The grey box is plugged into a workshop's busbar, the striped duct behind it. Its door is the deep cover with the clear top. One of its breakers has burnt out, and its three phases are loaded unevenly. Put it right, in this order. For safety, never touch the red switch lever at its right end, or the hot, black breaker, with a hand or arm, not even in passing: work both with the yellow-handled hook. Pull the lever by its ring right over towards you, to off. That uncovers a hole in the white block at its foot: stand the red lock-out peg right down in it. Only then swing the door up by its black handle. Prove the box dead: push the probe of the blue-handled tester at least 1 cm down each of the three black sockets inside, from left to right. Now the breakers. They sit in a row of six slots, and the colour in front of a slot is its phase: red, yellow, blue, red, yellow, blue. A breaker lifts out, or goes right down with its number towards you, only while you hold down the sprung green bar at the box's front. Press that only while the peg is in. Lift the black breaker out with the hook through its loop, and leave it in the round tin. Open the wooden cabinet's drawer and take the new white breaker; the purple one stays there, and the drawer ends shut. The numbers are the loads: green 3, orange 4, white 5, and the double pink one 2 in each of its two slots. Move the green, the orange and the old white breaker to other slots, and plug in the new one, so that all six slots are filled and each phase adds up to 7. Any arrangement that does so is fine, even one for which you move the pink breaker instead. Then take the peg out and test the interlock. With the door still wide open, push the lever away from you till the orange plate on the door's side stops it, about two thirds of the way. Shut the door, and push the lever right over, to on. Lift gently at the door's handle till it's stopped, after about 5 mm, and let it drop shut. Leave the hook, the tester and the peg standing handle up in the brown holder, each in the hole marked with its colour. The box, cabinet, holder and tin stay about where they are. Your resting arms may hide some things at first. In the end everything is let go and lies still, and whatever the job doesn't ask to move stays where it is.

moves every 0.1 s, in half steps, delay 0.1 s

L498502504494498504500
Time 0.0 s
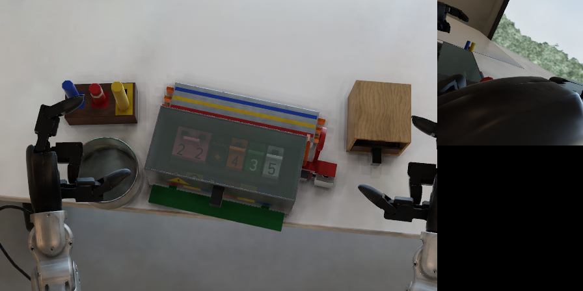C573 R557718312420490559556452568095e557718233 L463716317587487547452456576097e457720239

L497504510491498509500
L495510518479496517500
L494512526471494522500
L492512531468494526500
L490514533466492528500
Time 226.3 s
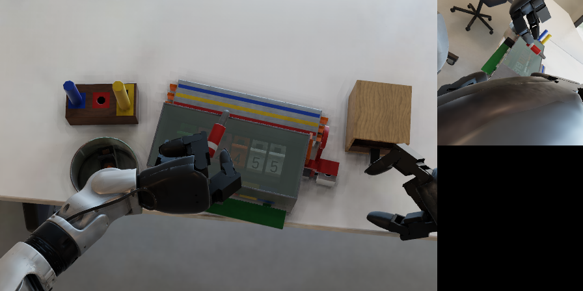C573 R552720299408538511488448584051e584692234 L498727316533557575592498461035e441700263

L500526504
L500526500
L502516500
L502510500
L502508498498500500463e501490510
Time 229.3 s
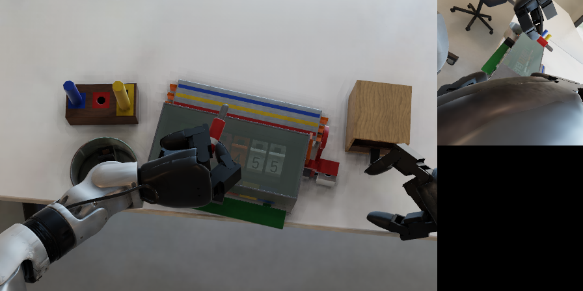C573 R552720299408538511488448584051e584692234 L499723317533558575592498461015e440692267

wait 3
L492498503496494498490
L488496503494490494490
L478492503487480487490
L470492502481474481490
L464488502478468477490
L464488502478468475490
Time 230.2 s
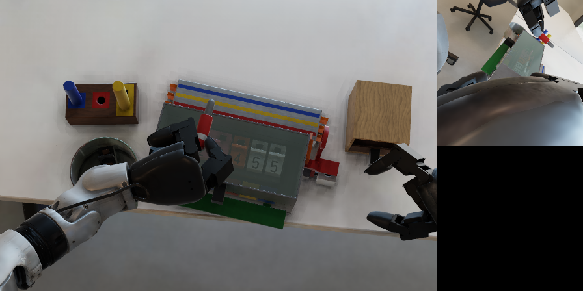C573 R552720299408538511488448584051e584692234 L494722318527561574596489474015e438692265

L466488500478468473490
L466488502476468473490
L466488500476468473490
L466490500476468475490
L468492500476468475490
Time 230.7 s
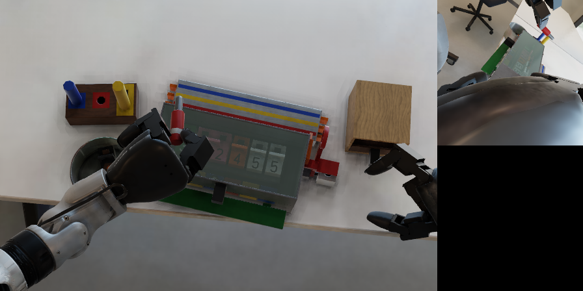C573 R552720299408538511488448584051e584692234 L486719319521569570595469501015e434691260

L468492500476468475490
L470494500476470473490
L470494500476470473490
L470496500476470475490
L470498500476470475490
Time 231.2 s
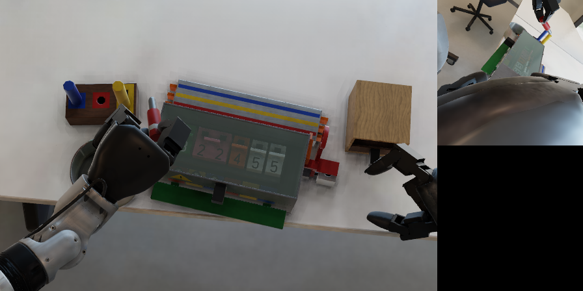C573 R552720299408538511488448584051e584692234 L479717319519576562584455530015e432691256

L470500500476470475490
L472500500476470475490
L472500502476470475490
L472502502476470475490
L472504504476470475490
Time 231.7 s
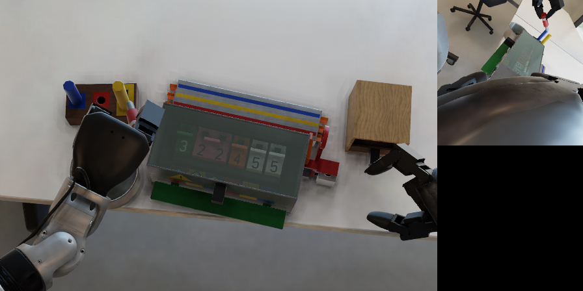C573 R552720299408538511488448584051e584692234 L473717320521582553564448556015e431691254

L474504506476470475490
L476506506474472476490
L476506508474472476490
L477508510474472476490
L479508511474472476490
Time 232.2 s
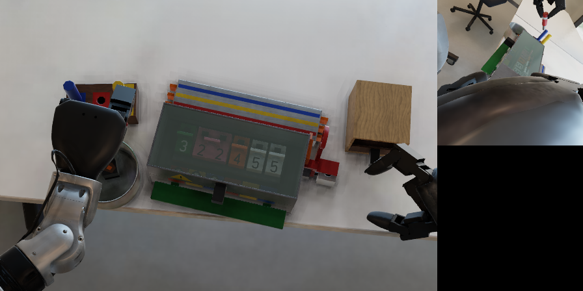C573 R552720299408538511488448584051e584692234 L468717322526587542539451578015e432692255

L475508516476470477490
L475508516476470477490
L475510518475470478490
L475512522475472478490
L475514524475472478490
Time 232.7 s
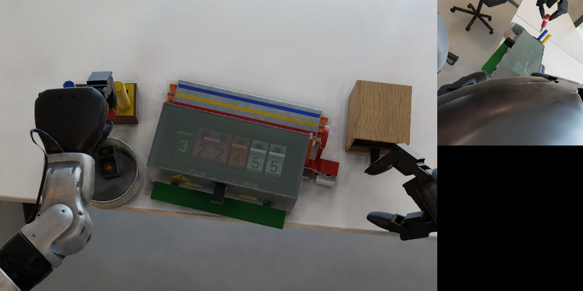C573 R552720299408538511488448584051e584692234 L464719326535588532511462592015e435694258

L476514526475470478490
L476514528475470478490
L476516528475470478490
L476520530473470478490
L476522534473472480490
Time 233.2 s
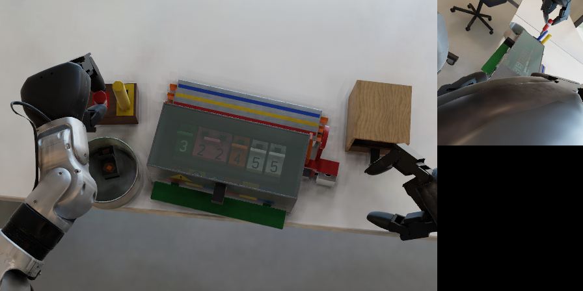C573 R552720299408538511488448584051e584692234 L460722333545586524485481597015e440695265

L476522536473472480490
L478522531475474482490
L483520521481482487490
L485520515486488493490
L491518513490492497490
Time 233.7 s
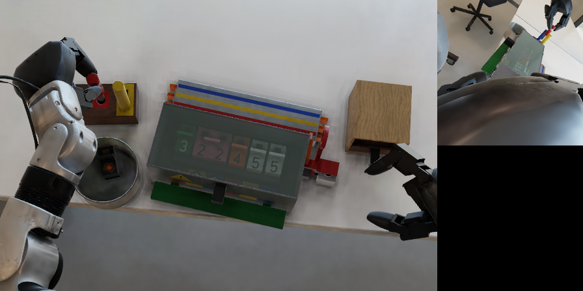C573 R552720299408538511488448584051e584692234 L457725340555582519465502594015e447693273

L495516514492494497490
L495516510492496499490
L495512508494498500490
L496512504
L498514502
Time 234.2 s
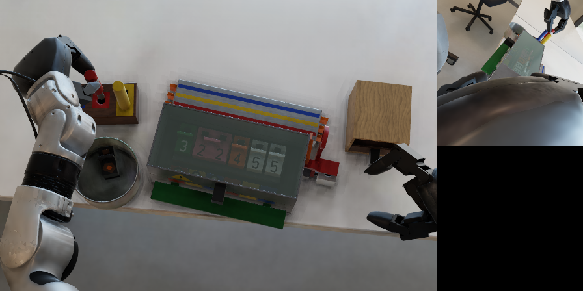C573 R552720299408538511488448584051e584692234 L456729342557580517459509591015e451692277

L500514502500502504490
L500508502
L500504502
hold
hold
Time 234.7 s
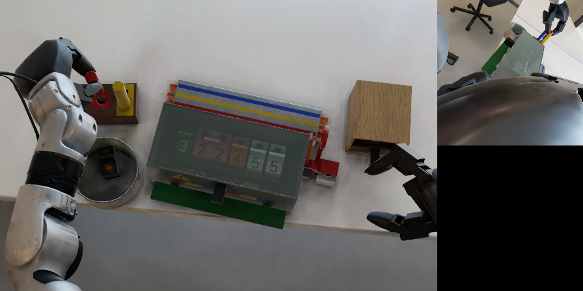C573 R552720299408538511488448584051e584692234 L456730342557580517459510591015e452693277

hold
hold
L500500500505504508490
L500502496509502511490
L502504494513502515490
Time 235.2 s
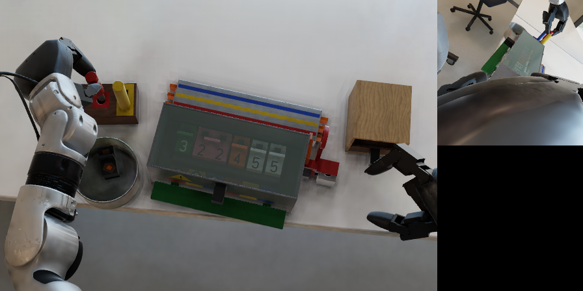C573 R552720299408538511488448584051e584692234 L456731342556581518460508591015e452693277

L500504494515500515490
L498500496513500509490
L496498500506498506490
L494500500
L494506500
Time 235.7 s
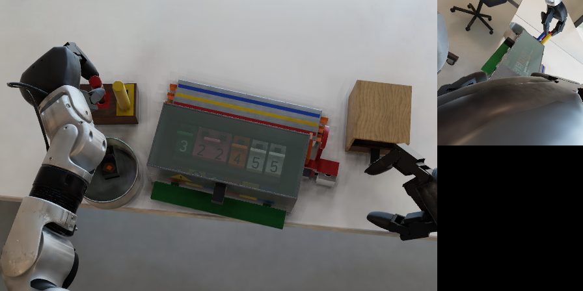C573 R552720299408538511488448584051e584692234 L457732341550583523461499592015e450696274

L494508500
L494510500
L494510498
L496512498
L496512498
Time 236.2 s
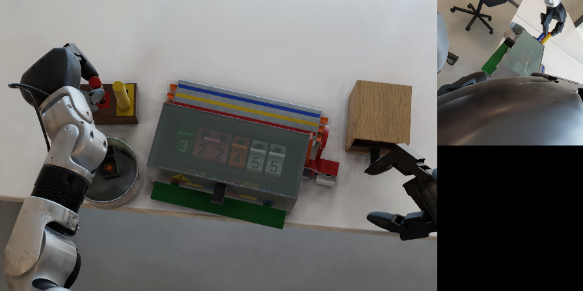C573 R552720299408538511488448584051e584692234 L457733341550583523460498592015e451696274

L496514498
L496516498
L496518498
L498518498
L498518498
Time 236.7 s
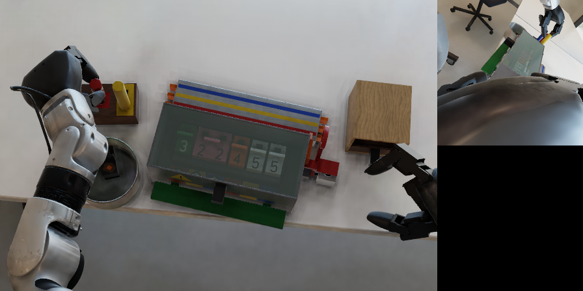C573 R552720299408538511488448584051e584692234 L456735342549584524460498592015e452697274

L498520498
L498520498
L498516496
L496512496
L498508498
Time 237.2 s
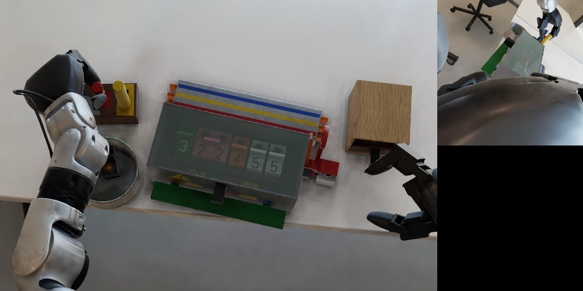C573 R552720299408538511488448584051e584692234 L456738342550584524460498592015e453698274

L496506498
L498506498
L498504498
L496502498
L498502498
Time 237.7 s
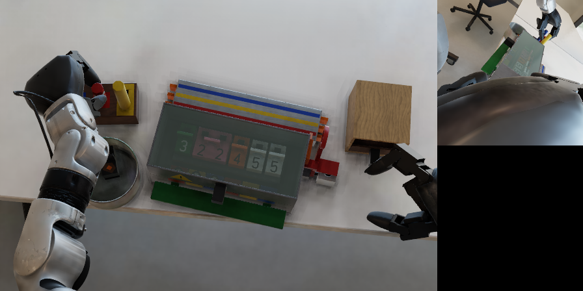C573 R552720299408538511488448584051e584692234 L456739342550583524460498592015e453698274

L498502498
L498502498
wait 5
L498502498500500500517
L498502498500500500517
L500500500500500500514
L504496504502500498509
L504486504502502498507
L504476504502502498506
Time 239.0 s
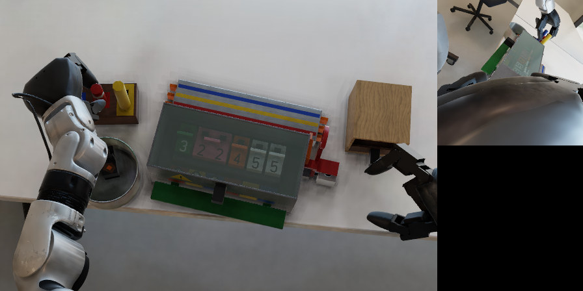C573 R552720299408538511488448584051e584692234 L455740341549584524459498591021e452698274

L506456502502502500505
L504442502502500500505
L500440500502500500508
L498446498500502498508
L486454493500502498519
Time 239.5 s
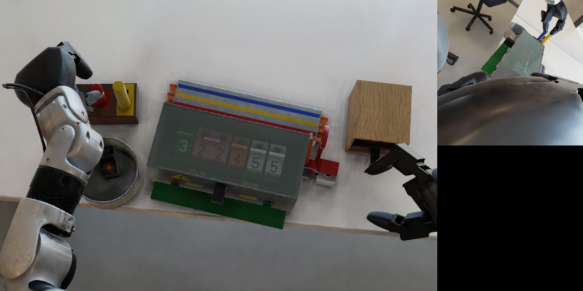C573 R552720299408538511488448584051e584692234 L455730341549584524459497591023e449695273

L473460490500502498518
L459458485500502498528
L449456479500500496524
L455460483500502496519
L467468488502502496513
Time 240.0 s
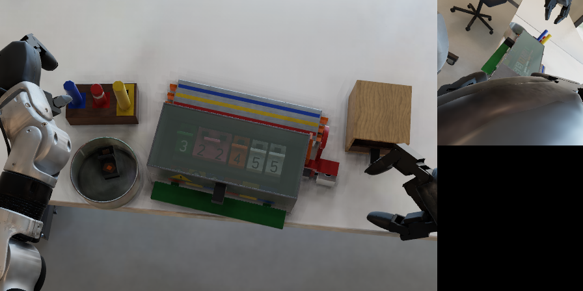C573 R552720299408538511488448584051e584692234 L445720338548584524459497591045e442691271

L486482495502502496509
L496490498502502496507
L500496500500500496506
L500498500500500496506
L498498500500498498505
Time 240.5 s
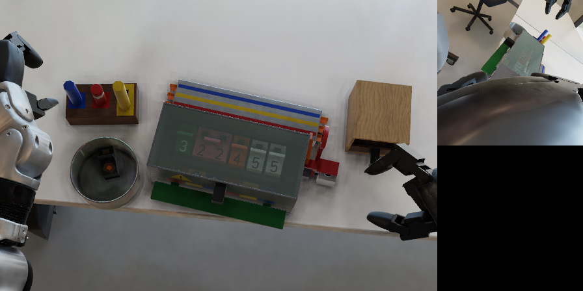C573 R552720299408538511488448584051e584692234 L442717337549584523460498592050e439689269

L498498500502498498505
L498498500502498498505
L498498500502500498505
L500498500500500500505
L500500500500500500505
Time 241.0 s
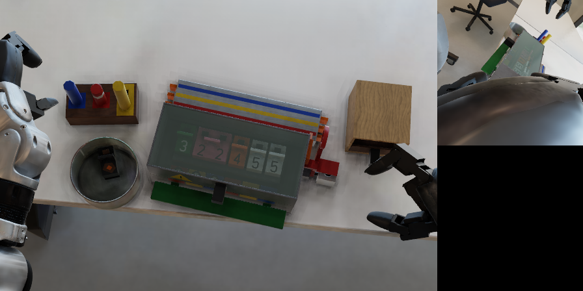C573 R552720299408538511488448584051e584692234 L442717337550583524460498592051e439689269

L500502500500500500505
hold
hold
hold
hold
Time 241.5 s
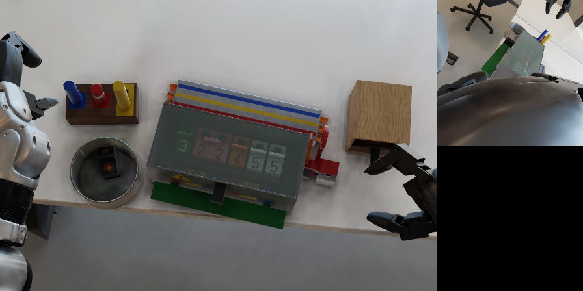C573 R552720299408538511488448584051e584692234 L442717337550583524460498592051e439689269

hold
hold
hold
hold
hold
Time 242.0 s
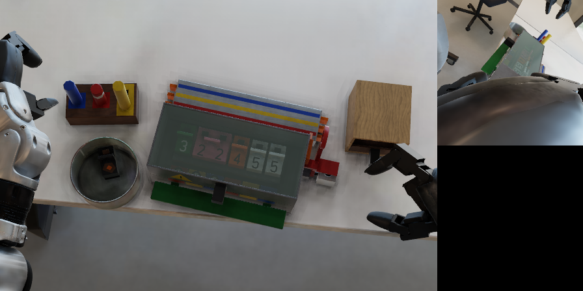C573 R552720299408538511488448584051e584692234 L442717337550583524460498592051e439689269

hold
hold
hold
hold
hold
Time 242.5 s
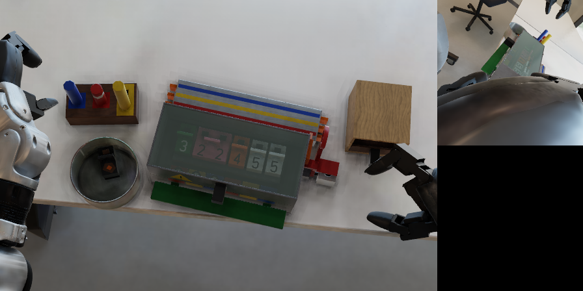C573 R552720299408538511488448584051e584692234 L442717337550583524460498592051e439689269

done
